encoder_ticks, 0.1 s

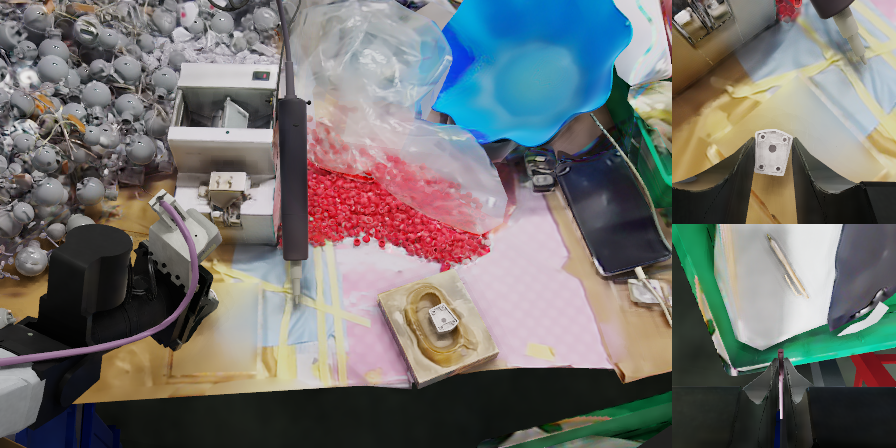R joints -51 82 33 -20 10 25, 142 -429 -5, 8 -37 -92, -98 -20 -1, 3. L joints -14 62 14 13 14 10, 264 126 45, 71 -43 -56, -53 -85 -1, 26. Camera -64 -85 813, 50 8 -86, 16 -99 0
1463,2979,2419,1819,2157,2336,3,1885,2755,2206,2197,2208,2164,26

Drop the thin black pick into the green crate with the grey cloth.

1451,2984,2398,1850,2143,2298,0,1818,2792,2266,2233,2219,2174,22
